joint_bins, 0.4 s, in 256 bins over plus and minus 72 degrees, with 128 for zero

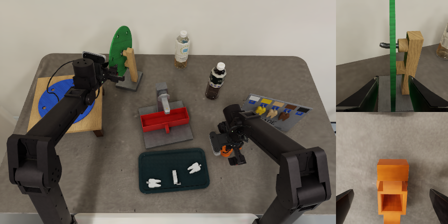R joints 12 103 66 -51 0 -89, 313 -244 32, -1 0 -100, 98 17 -1, 91. L joints -5 113 85 6 10 4, 587 214 208, 88 -26 -39, -29 -96 0, 36. Camera 1 3 873, 50 -1 -87, 0 -100 1

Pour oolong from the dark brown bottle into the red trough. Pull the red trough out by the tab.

128 127 130 124 128 128 254 128 128 128 128 128 128 99
